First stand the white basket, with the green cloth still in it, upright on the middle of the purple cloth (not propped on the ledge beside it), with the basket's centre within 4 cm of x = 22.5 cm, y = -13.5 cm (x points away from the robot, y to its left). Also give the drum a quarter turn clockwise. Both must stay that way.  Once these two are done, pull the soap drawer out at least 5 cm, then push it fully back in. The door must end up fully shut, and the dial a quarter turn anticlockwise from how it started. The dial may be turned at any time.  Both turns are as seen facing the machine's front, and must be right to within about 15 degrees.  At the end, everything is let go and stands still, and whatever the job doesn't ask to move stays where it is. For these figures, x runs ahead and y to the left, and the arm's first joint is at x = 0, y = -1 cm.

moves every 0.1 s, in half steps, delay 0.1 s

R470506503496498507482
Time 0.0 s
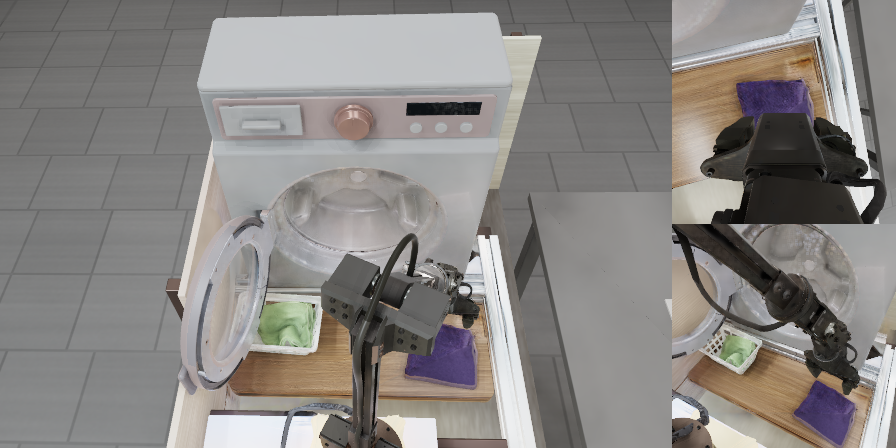C553 R542703356523595520405517527056

R445508508495492511482
R436510508492490512490
R436510508492492512500
R432510511493492514500
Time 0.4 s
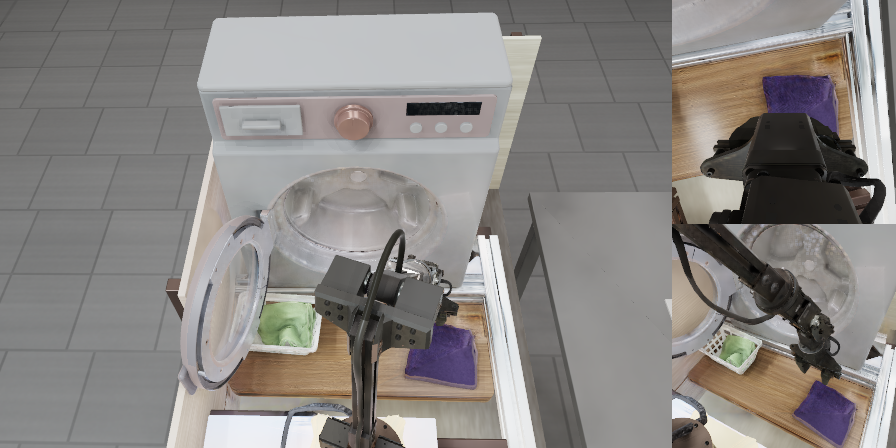C553 R534705357517597518403513523039

R436512508493490514500
R436512508494490513500
R433512509492490512500
R437512509492488512500
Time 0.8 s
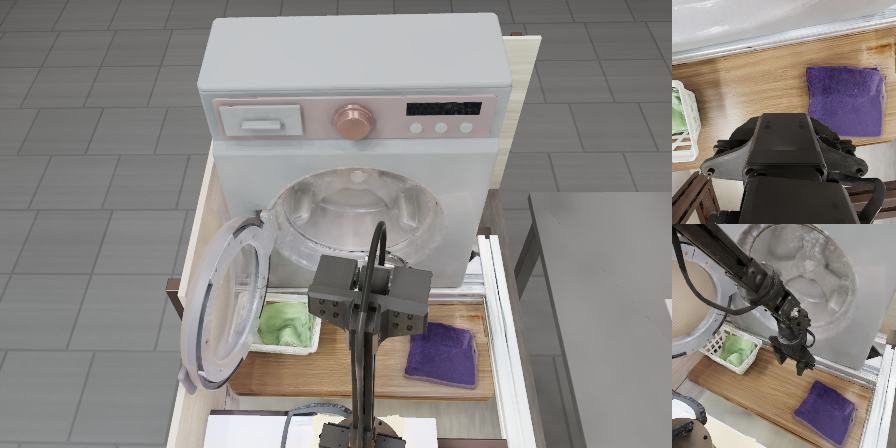C553 R518708358504599512402502519039

R435512510493490514500
R436510513494492513500
R440510513495490511500
R465506512499492506500
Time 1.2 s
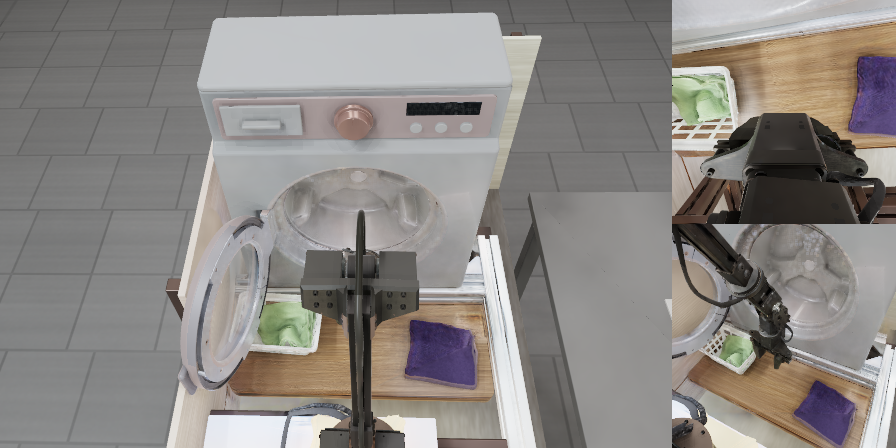C553 R507711358495600506401494516039

R472504511500492504500
R471504510497492505500
R471504510497492505500
R475502510500494504500
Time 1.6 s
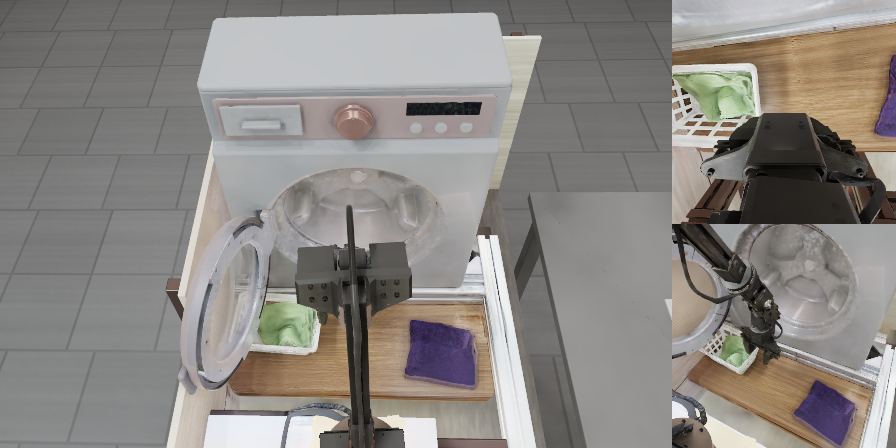C553 R499712359489599503402489514039

R480502508500494504500
R482502509501494503500
R484502510501494503500
R485502508501494503500
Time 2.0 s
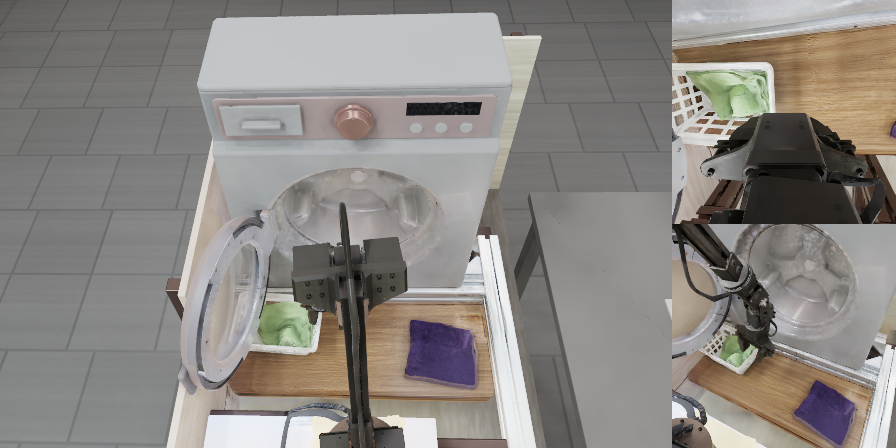C553 R494713359486599501402486513039

R487502509501494503500
R489502508
R494500508
R496500507
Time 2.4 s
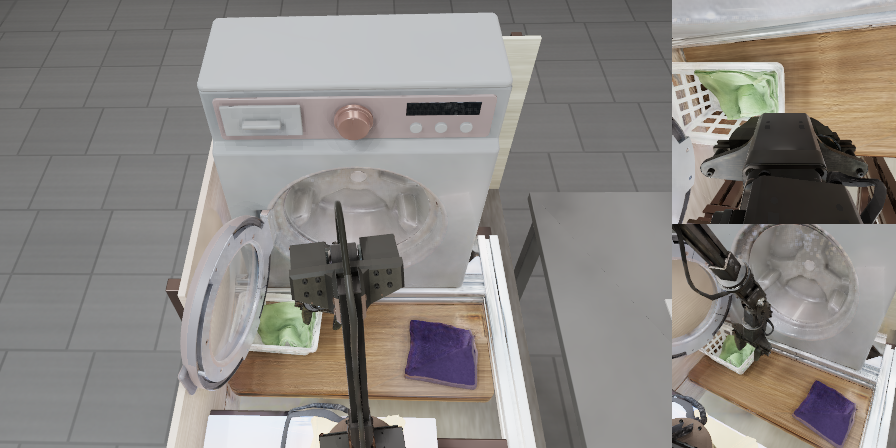C553 R492714359484599500402484512039

R498500508
R500498509
R500498509
R500500509
R500500504
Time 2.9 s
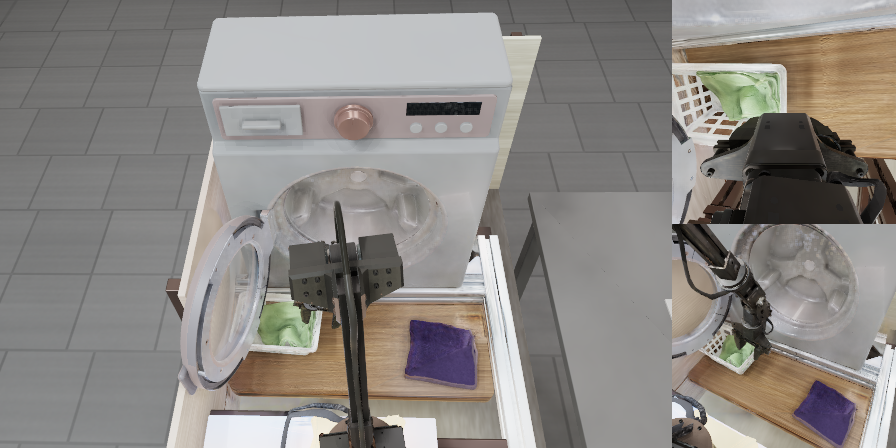C553 R492714360484599500402484512039

hold
hold
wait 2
R496520498
R492534498
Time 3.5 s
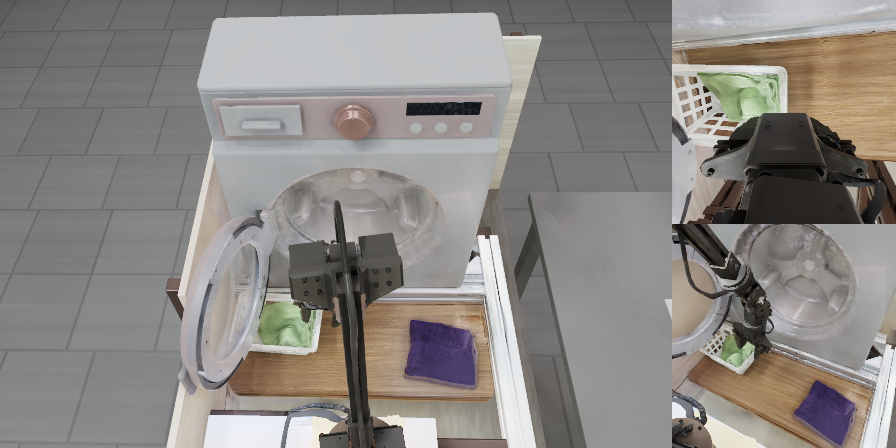C553 R492714360484599500402484510039

R496528496
R496524496
R495526497
R496528496
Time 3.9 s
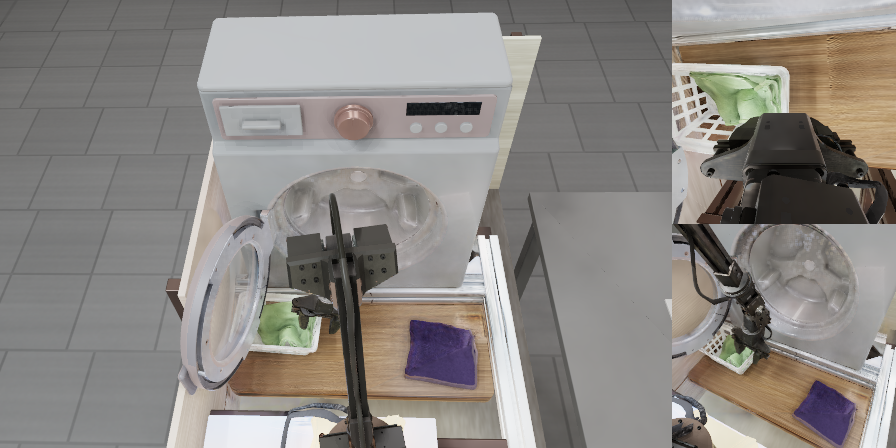C553 R490719360483599499402483510039

R497520496
R501510498498502499462
R503504499500502500462
R500500500500502500476
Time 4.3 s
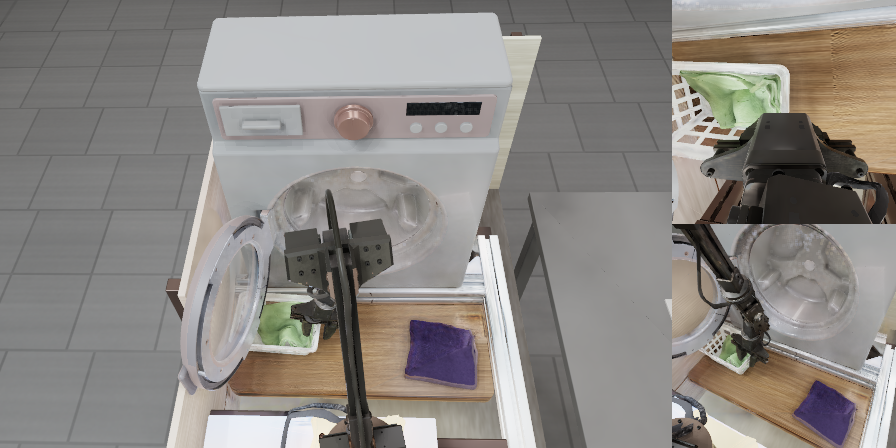C553 R490723359483599498402484510016

R500500500500502500495
R502500501501502498494
R502500501500502500494
R504484502
R509470500
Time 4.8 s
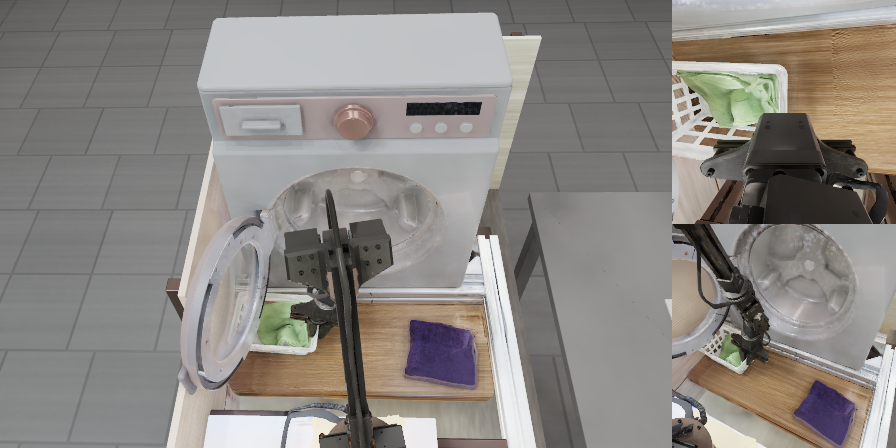C553 R490722359483599498402483510007

R508476502
R506490501
R505498498
R504498497
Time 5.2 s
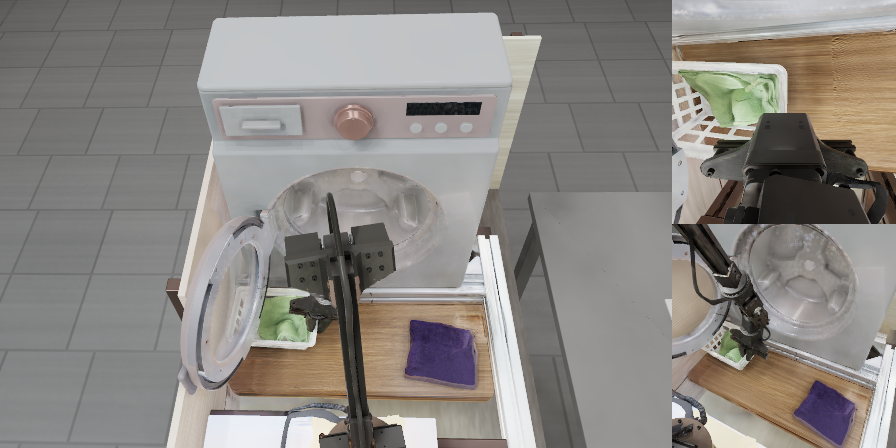C553 R489719360483599500402483509007

R505498498
R505498498
hold
hold
hold
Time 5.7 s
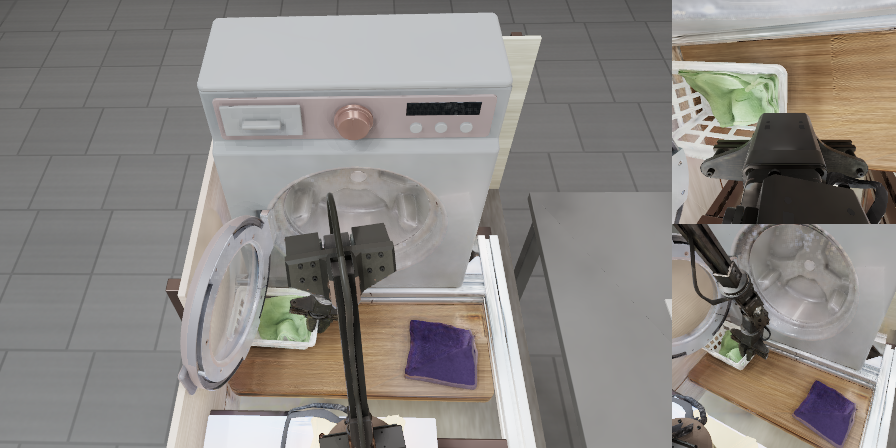C553 R490719360483599500402483510007

hold
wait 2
R530500497
R559498494500498500495
R577496494
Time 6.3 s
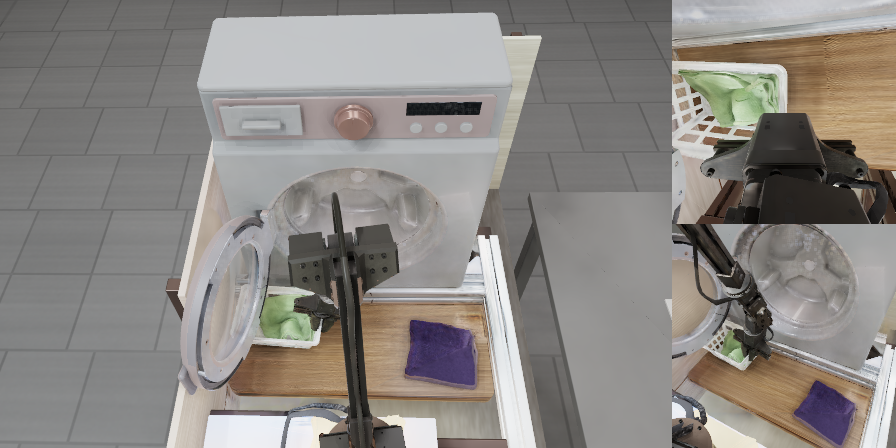C553 R493719360483599500402483511007

R546498494
R545496495
R558494491500494500495
R573492492
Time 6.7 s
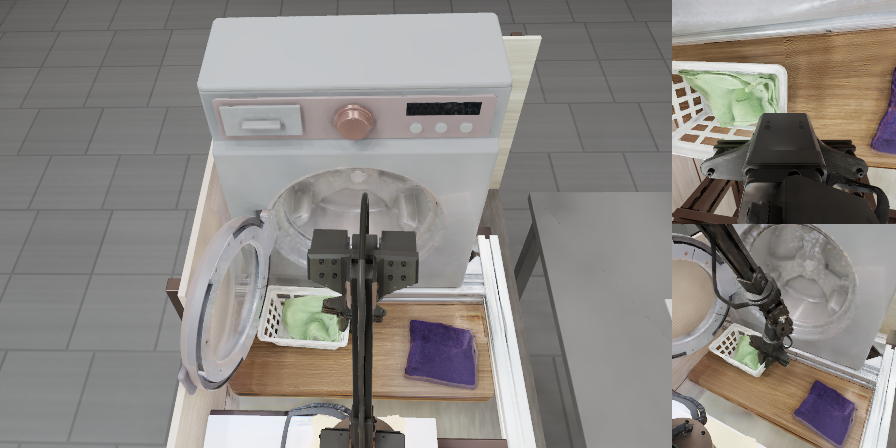C553 R504718359483599500402483510007

R576492491500498500495
R572492494
R576490495
R547492501
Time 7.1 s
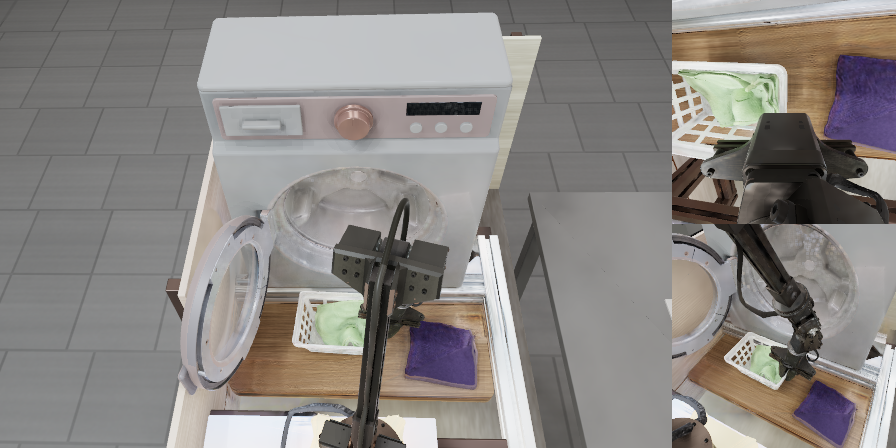C553 R519717357482598498402483509007

R547498501503498499495
R560500496503492499495
R574502494
R575504493
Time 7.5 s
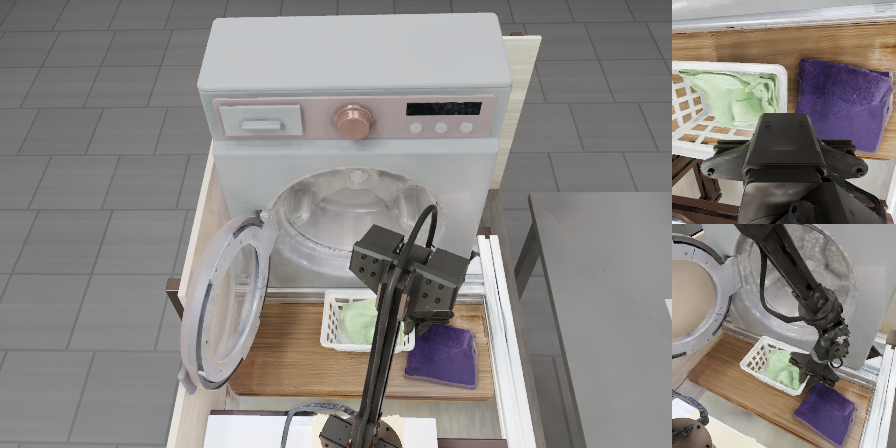C553 R530715357483599500402483507007

R572504494
R574504494500496500495
R572504495
R561506495
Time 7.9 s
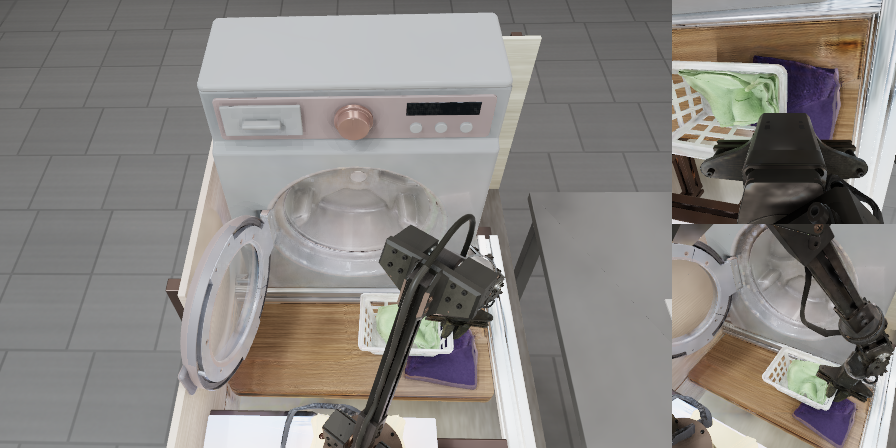C553 R545716356483599500402483506007

R549504495
R538504496
R530504499500494500495
R522504500
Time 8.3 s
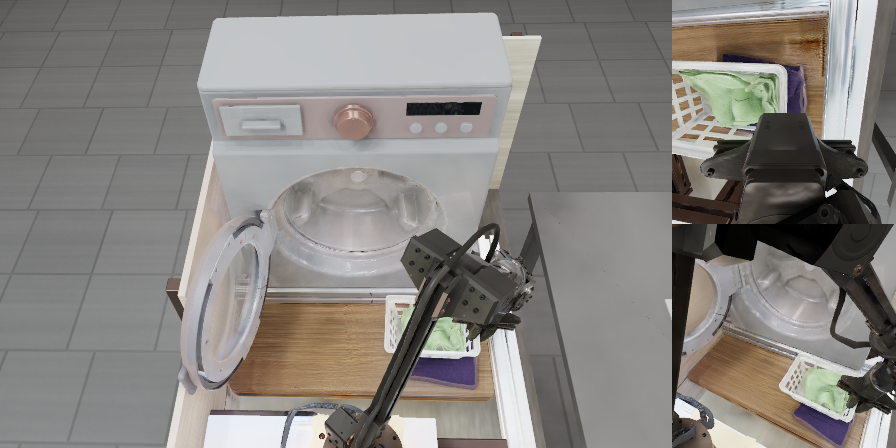C553 R554716355483599500402483506007

R516508499
R512512499
R509516500
R509516500
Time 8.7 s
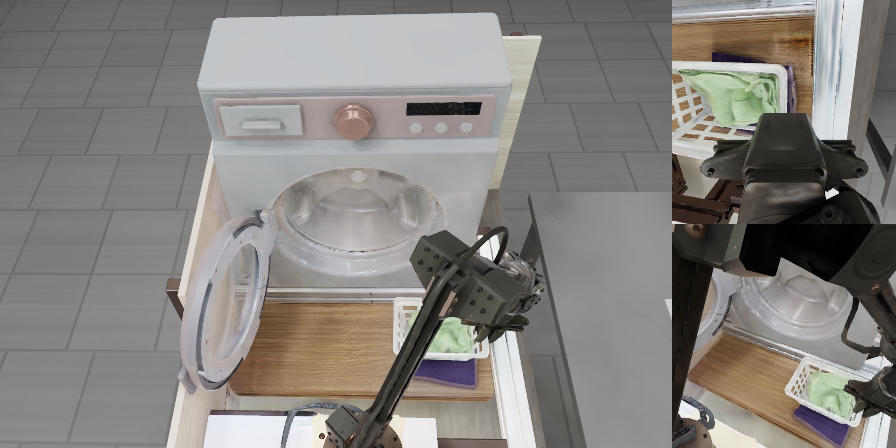C553 R557717355483598499402483506007

R509516500
R509512500
R505508503502496501521
R504504502502496501521
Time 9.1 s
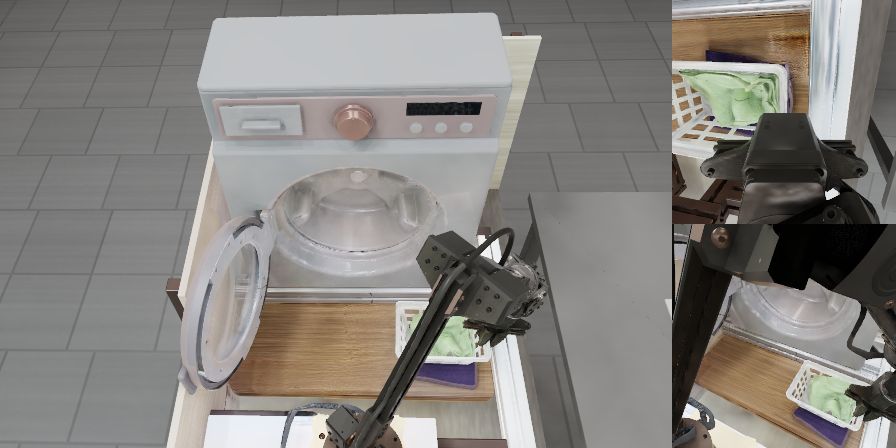C553 R558719354482598499402482505009

R503502504503498499515
R501504503
R499504502
hold
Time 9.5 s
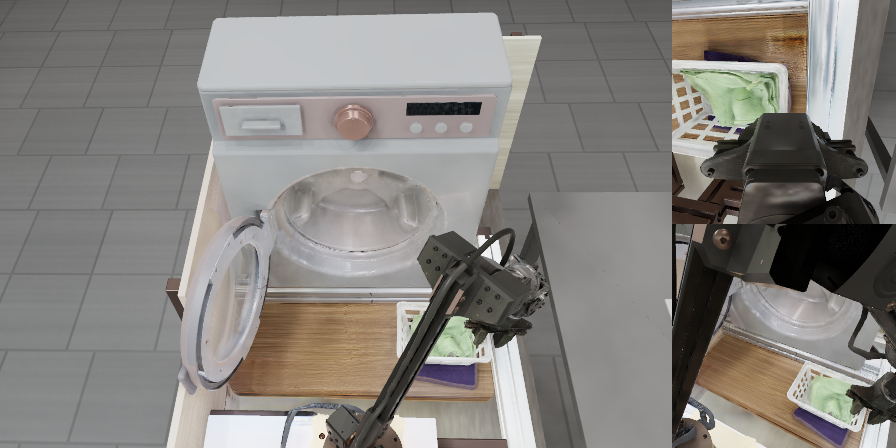C553 R558719354482598499402482505026

hold
hold
hold
hold
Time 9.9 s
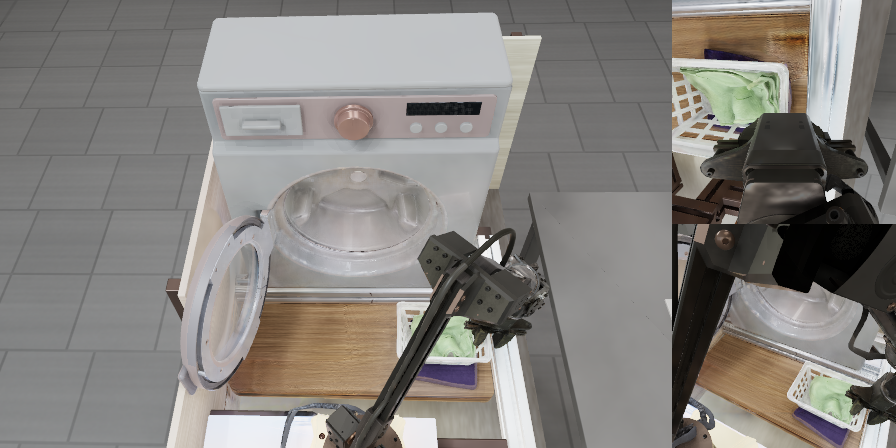C553 R558720354482598499402482503026

hold
R501460503503498495500
R502418505506498492500
R487424513519496480520
R466456514524494474520
R451476514524492474511
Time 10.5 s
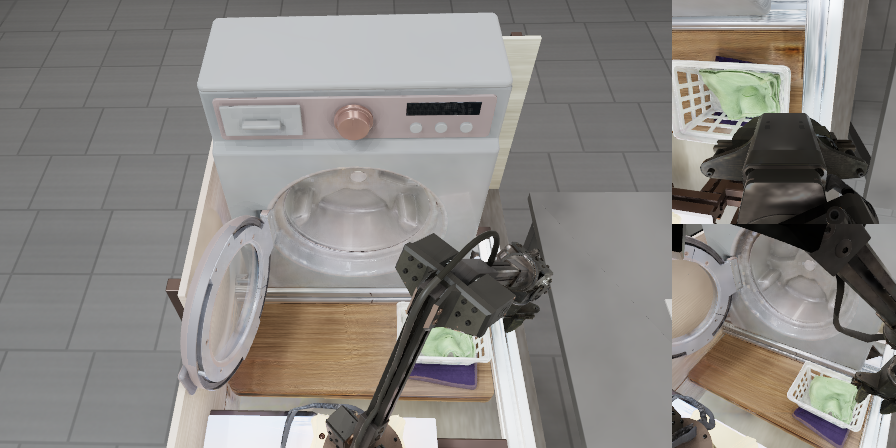C553 R559708356492599507400492501040

R444480519524488474500
R445478520524486474500
R445478517524486474500
R445478517526486475500
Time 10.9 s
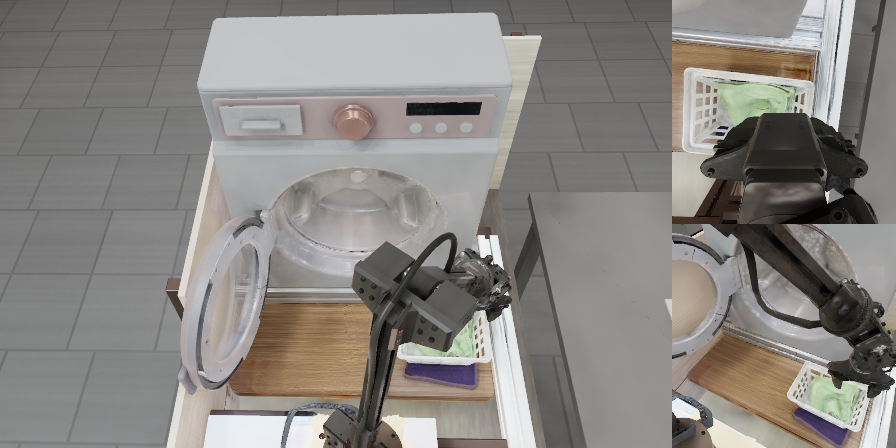C553 R550703359510596524401512494046

R445480517525484477500
R445482515525484477500
R445480515525484477500
R445482517525482477500
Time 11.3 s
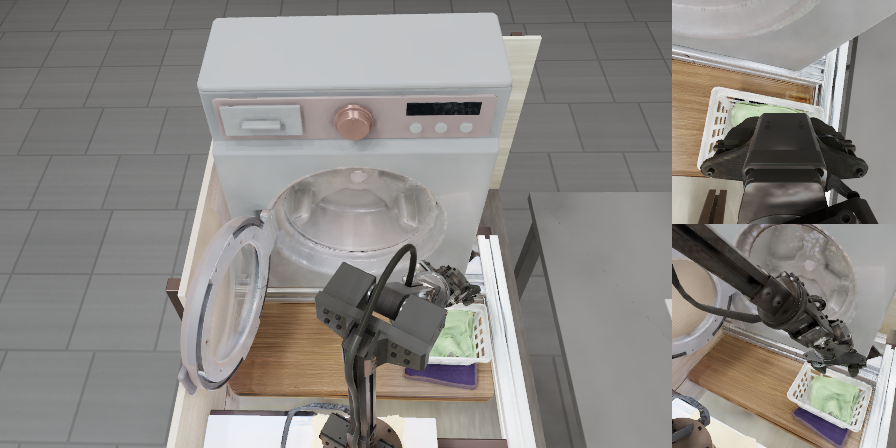C553 R543699363523588541405529490046

R447482521525482477500
R449482526524480478500
R452482530524482478500
R455484536525484477500
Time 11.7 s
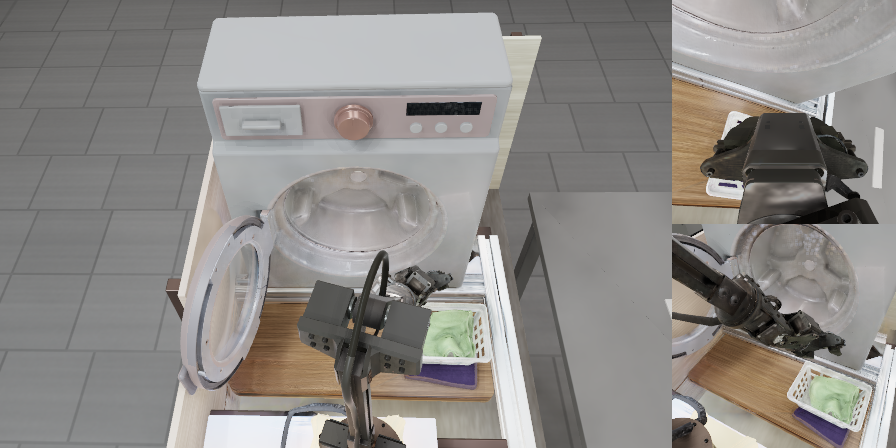C553 R533693369533572562414550487046

R456488539525484477500
R461494543525486477500
R465494547525490477500
R469494554524494478500
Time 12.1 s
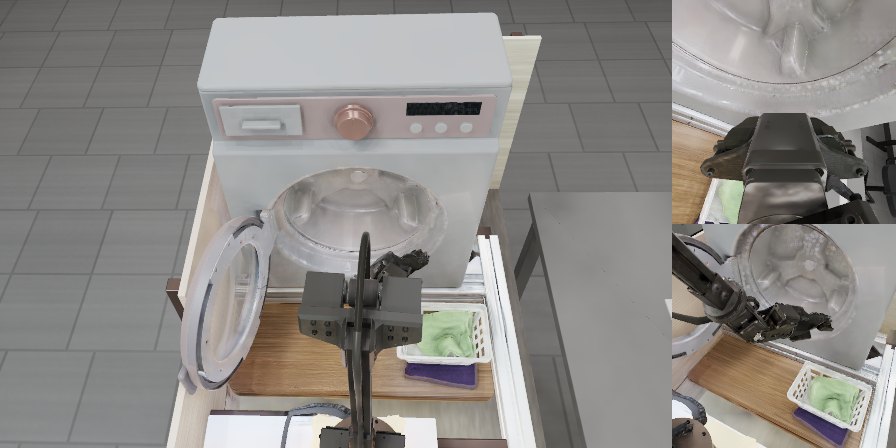C553 R526688378538551577427567492046

R471492559525494477500
R484502559518496482500
R497512552509498491500
R505510545507500495500
